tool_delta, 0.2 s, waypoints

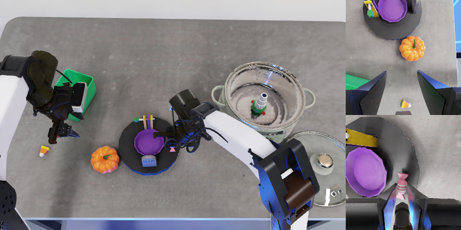R 14 859 376, -32 94 9, 94 31 14, 16. L -240 733 369, 31 95 -3, -6 -1 -100, 50. Camera 904, 1 88 48, 100 -1 0

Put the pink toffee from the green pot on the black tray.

R503501499500502500511 L465501509501497502501
